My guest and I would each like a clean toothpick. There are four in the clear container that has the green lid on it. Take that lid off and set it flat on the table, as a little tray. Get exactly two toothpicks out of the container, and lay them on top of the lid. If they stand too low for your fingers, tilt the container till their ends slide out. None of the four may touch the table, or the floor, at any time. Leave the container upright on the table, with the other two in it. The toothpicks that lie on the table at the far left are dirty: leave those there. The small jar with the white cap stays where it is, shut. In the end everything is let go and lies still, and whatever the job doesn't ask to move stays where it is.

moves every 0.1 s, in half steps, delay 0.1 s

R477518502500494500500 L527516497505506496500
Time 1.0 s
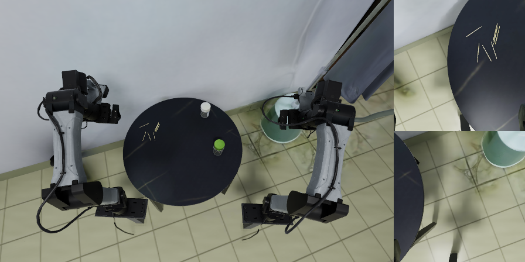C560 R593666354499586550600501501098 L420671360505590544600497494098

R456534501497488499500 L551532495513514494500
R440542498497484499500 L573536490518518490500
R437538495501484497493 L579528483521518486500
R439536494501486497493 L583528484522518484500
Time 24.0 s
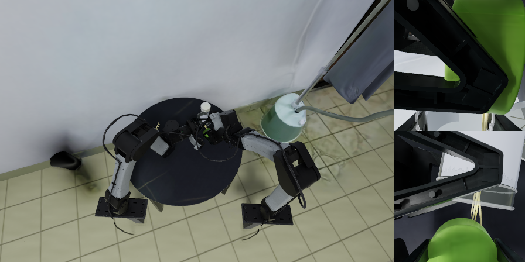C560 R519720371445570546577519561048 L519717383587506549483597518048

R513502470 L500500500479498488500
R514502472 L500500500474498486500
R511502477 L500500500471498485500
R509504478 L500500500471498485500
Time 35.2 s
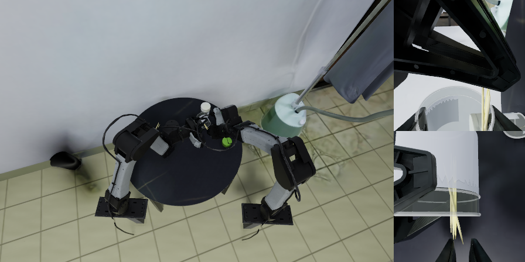C560 R520722374447575539583538542014 L519717383587506549495600497048

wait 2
R499502503
R499504503
R499504503
R500506500
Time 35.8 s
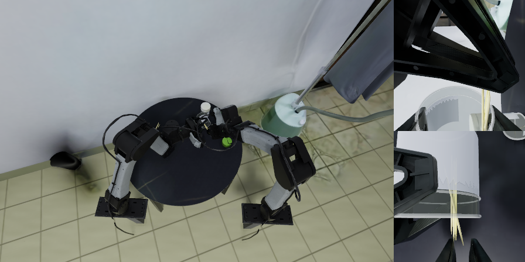C560 R520722374446574540583538542014 L519717383587506549495600497048

R500506500
R500506500
R500506500
R500506500
R500506500
R500506500
R500506500
R500506500
R500504500
R500504500
R500504500
R500504500 L500500500492498494500
R500504500 L500500500484498491500
R500504500 L500500500482498490500
L500500500482498490500
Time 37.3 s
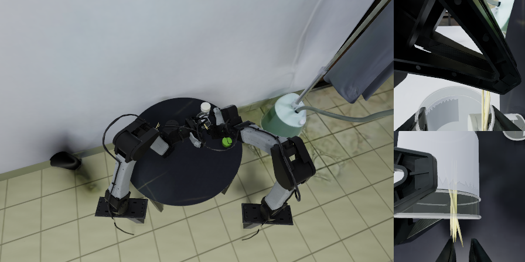C560 R520722374446574540583538542014 L519717383587506549497600494048

L501500497487500492500
L501500497490502495500
L502500495492502496500
L504498494495504498500
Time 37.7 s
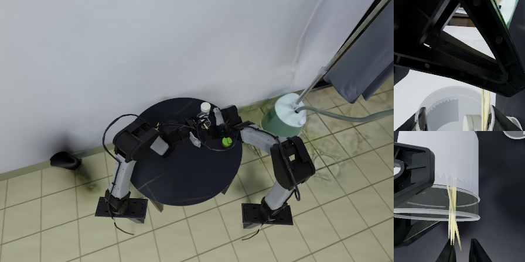C560 R520722374446575539583538542014 L519717383587506549500599488048

L504498492497504497500
L506498492497506497500
L504498492
L504498494
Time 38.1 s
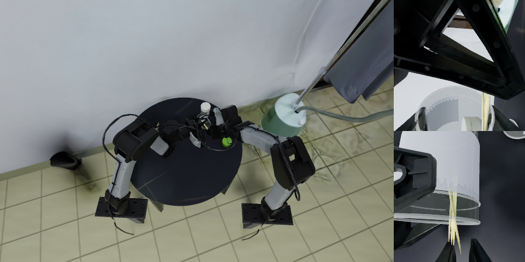C560 R520722374446575539583538542014 L519717383588506547500599487048

L503498497
L501498497
L501498497
hold
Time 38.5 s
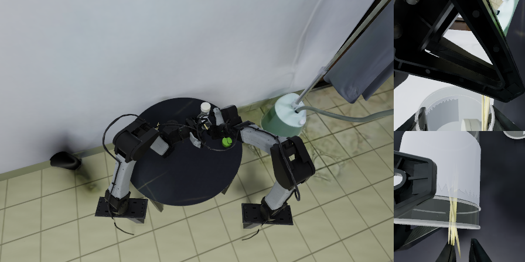C560 R520722374446575539583538542014 L519717382588506546500599487048

hold
hold
hold
L500498500508500504500
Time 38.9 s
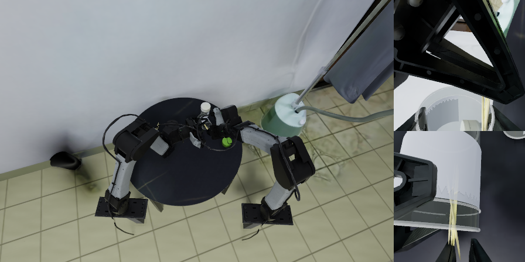C560 R520722374446575539583538542014 L520717382589506546501599486048

L500498500513500506500
L500498500515500507500
L500498500516500509500
L500498500513500508500
L500498500510500505500
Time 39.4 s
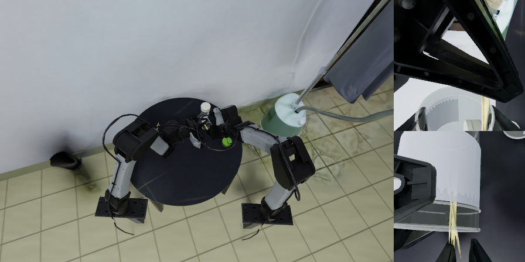C560 R520722374446575539583538542014 L520717382589506546498600491048

L500498500508500504500
L500498500506500504500
L500498500505500502500
hold
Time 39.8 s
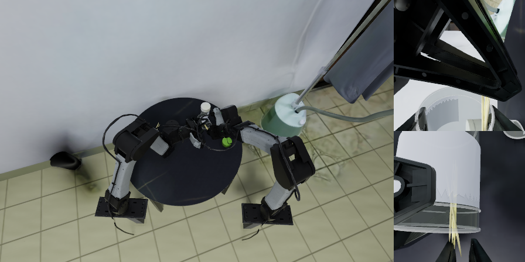C560 R520722374446575539583538542014 L520717382589506546497600493048

hold
hold
R500500500503500501495
R500500500503500501495
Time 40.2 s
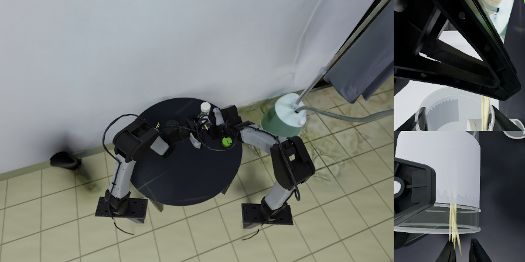C560 R520722374446575539583538542012 L520717382589506546496600494048

R500500500500500500495
R501502497500500500495
hold
hold
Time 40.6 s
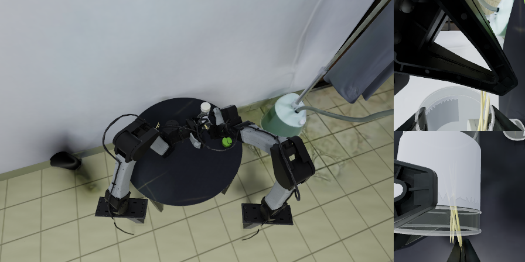C560 R520722375446574540583538542002 L520717382589506546496600494048

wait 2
R501498497
R502494495
R505490490
R509484484
R507484485
R506484487
R504486492
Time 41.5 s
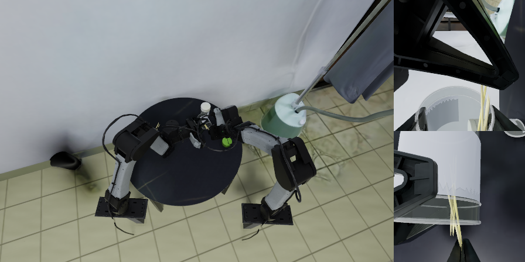C560 R520722374446575539583538542002 L520716382589506546496600495048

R504488492
R504488494
R504488494
R503488497
R502490499
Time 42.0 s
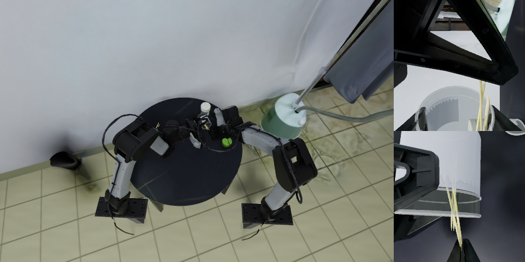C560 R521721373446575539583538542002 L520716382589506546496600495048

R500496500
hold
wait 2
R511500477
R523500456
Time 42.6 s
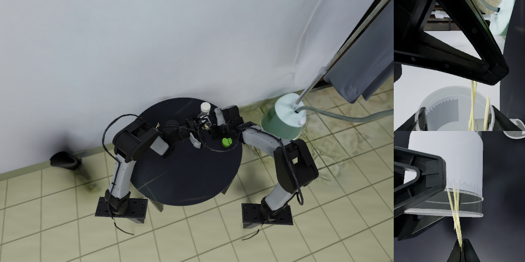C560 R521720372446574540583538542002 L520716382589506546496600495048

R529496443
R530494445
R536500464
R543506483
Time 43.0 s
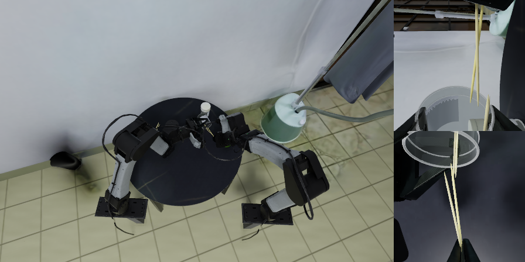C560 R526720362446574540583538542002 L520716382589506546496600494048

R552518499506500492500 L499502503488496496500
R563526504509500484500 L499502503475492490500
R568532506516498478500 L506502492465492485500
R572532513521498474500 L512500481457494479500
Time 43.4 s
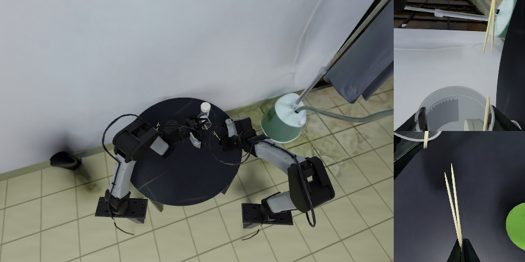C560 R534723360449576540584535541002 L519717383588506547499599488048

R571532515520498472500 L518502473455496480500
R565528516518498473500 L519510468455498482500
R557522516517498477500 L514512472461498486500
R541512513513498483500 L505514479471498491500
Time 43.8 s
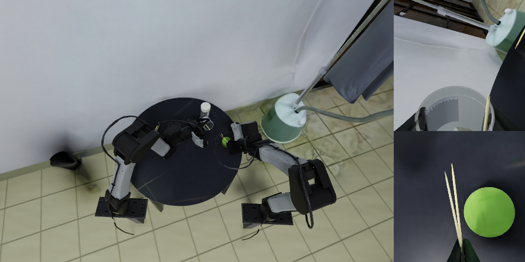C560 R543728360457578546587522544002 L522715380588506547510595470048

R534510512512498485500 L501512485482498496500
R532510512510500486500 L500512489489498500500
R532510512510500486500 L500512489494498500500
R529510511508502487500 L500512489
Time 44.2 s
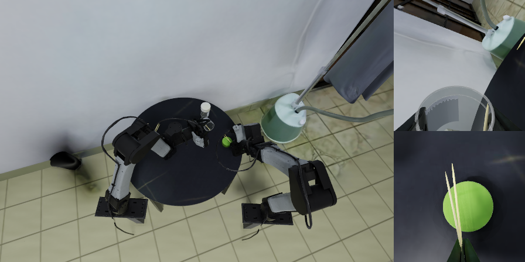C560 R547731361461578549588515546002 L522715379588506547514591462048

R529508511509502488500 L502512487
R529508511509502488500 L501508491
R529508511507502489500 L501504496
R525506510507500491500
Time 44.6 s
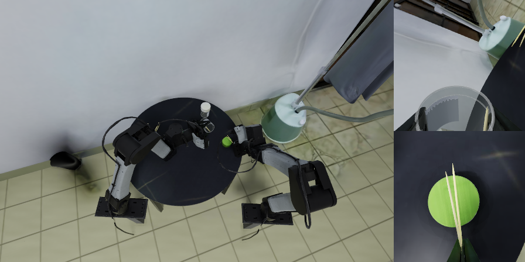C560 R550732361464578551588511546002 L523717378588508547513591460048

R518502510506500494500
R513502508504500494500
R510500509504502494500
R510500509502502495500
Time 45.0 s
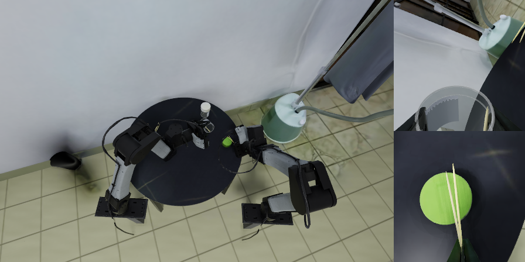C560 R552733361465578552588509547001 L522717378588508547513591460048

R510500509
R507500508
R506500506
R504500505
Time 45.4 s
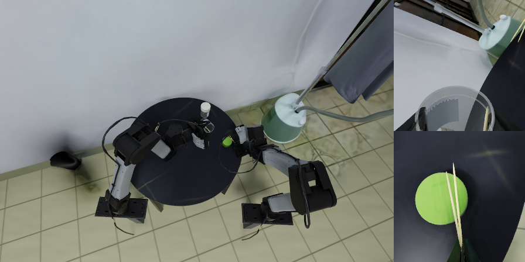C560 R553733362467578552588507546001 L522717378588508547513591460048

R501500504
hold
hold
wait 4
R499498503
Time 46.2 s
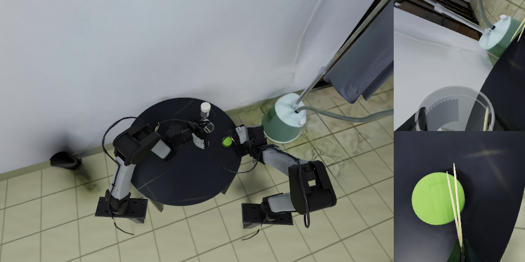C560 R553733362467579553589506546001 L522717378588508547514591460048

R499498503
R499496503
R488504502 L503500490487500494500
R477510500 L508502480475498488500
R473518495497500499500 L512502475464496481500
R470524487 L513500476459494478500
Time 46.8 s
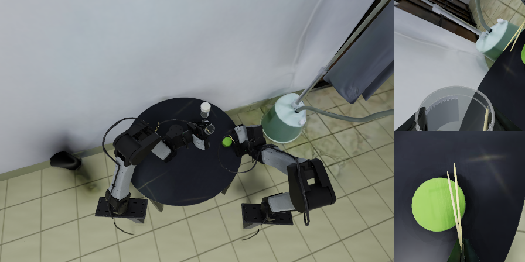C560 R551734363467578553588505547001 L524717375588509546516586452048

R482524490496502499500 L512502481455490475500
R490524491496504499500 L510504482453490476500
R498522488494504500500 L510508482453490474500
R499522485494502500500 L510510482453488474500
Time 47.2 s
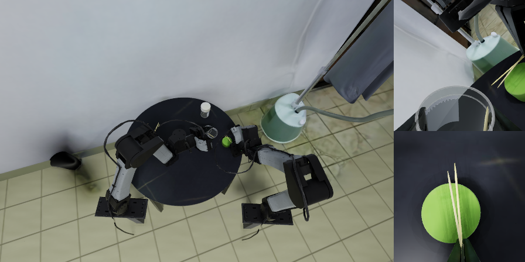C560 R549736363467578554588505547001 L526718370588509546525574438048

R499518484 L511514483453488474500
R499516484 L510522482451488475500
R500516481494502500500 L509528484451490475500
R500516481494502500500 L509538484450490477500
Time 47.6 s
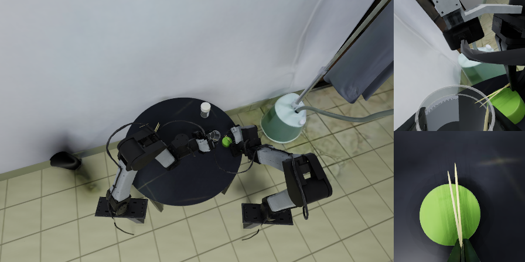C560 R548736364467578554589505546001 L529717366588506548537556426048

R500516481494500500500 L510548482448490480500
R500516483 L510560480447490481500
R500512487 L510562480447490481500
R497506492 L509564482447490481500
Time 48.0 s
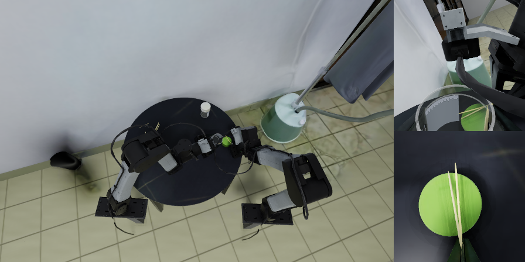C560 R549738362468579552589506546001 L533719361587504549545530416048

R499502496 L507564485451490481500
L504560488456490484500
L503558490460490489500
L499554498473492495500
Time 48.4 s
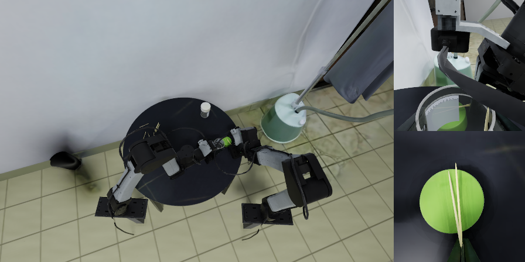C560 R548738362468579552589506546001 L535723357587504550549509414048

L497552503482494498500
L494552506488494502500
L496550508491496505500
L498546505494496506500
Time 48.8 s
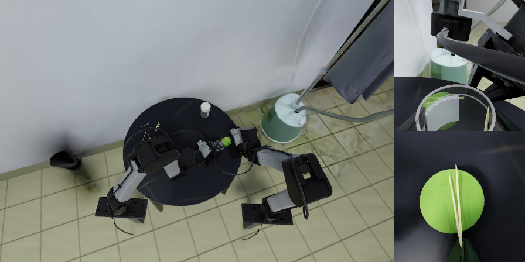C560 R548738362468579552589506546001 L535726357586505551551501414048

L498544505496496506500
L498540507496496506500
L500536506496498506500
L500532506
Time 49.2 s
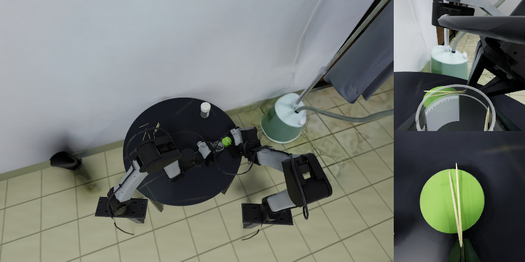C560 R548738362468579552589506546001 L534728357585505552552500414048

L500532506
L502532506
L500530506
L502520506
L502506506
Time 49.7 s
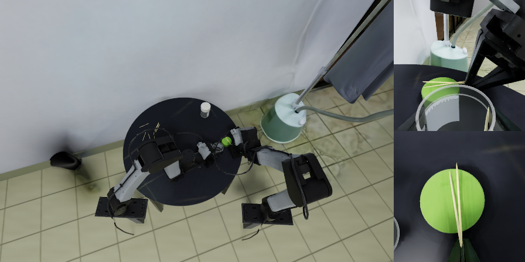C560 R548738362468579552589506546001 L534731357585508552552500414048

L502502506
L499502504
L499502504
hold
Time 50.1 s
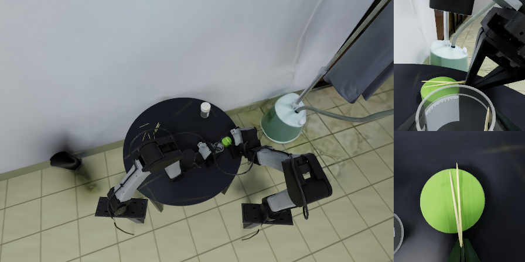C560 R548738362468579552589506546001 L534732357585508552552500414048

hold
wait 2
R500500500500502500514 L500502500500500500532
R500500500500500500514 L500502500500500500532
R499500503500500500508 L500502500500500500517
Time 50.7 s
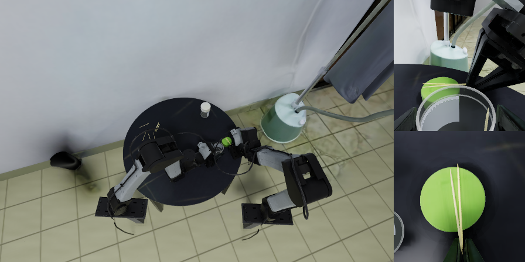C560 R549738361468579552589506546010 L534732357585508552552500415071

R498496505
R498496505
R498496505
R498496505 L483496487498500505500
R498496505 L464492476493500511500
R504496492 L446486468490500514500
R510496482 L444460467493500511500
